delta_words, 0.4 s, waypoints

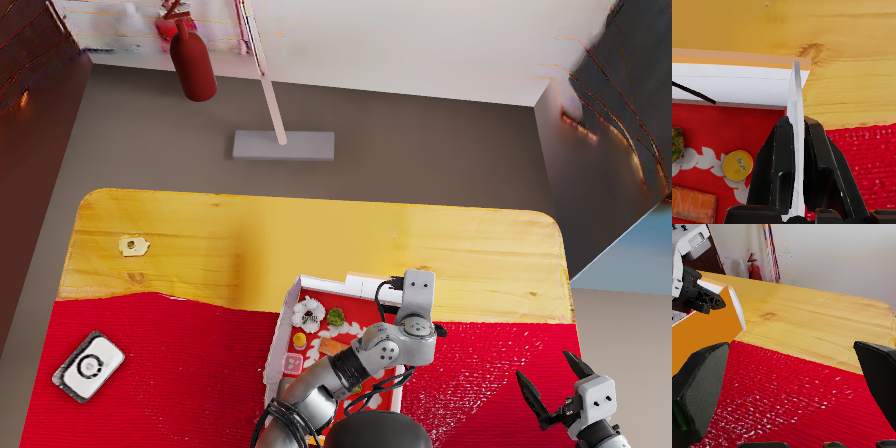R 332 884 181, -38 29 88, 92 10 37, 82. L 142 972 310, 10 78 62, 99 -1 -14, 4. Camera 1070, 1 90 43, 100 -1 0

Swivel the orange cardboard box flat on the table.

R right 0 L left 55 up 1 away 42 ccw 22 tipleft 1 close 4
